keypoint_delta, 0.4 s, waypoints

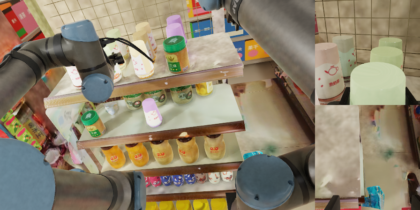R 216 294 648, 5 88 47, 100 -2 -8, 88. L -281 331 739, -19 17 97, 98 -1 19, 63. Camera 1231, -15 62 77, 97 24 0

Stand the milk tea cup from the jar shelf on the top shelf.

L500505502460501491540500507
